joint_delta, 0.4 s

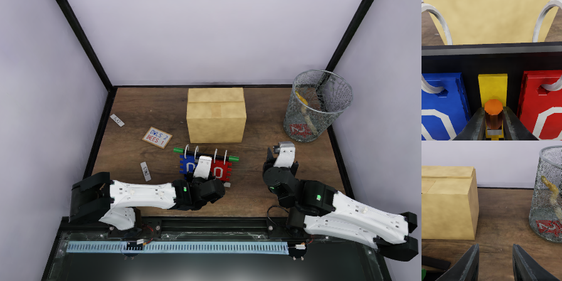R joints 68 36 41 -40 62 32, 201 -202 272, 96 2 -28, 2 -100 1, 28. L joints -78 82 43 -17 -52 -49, 202 37 134, 85 -15 -50, -18 -98 -1, 13. Camera -172 3 959, 52 1 -86, 0 -100 -1

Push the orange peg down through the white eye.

L503505501500510496516
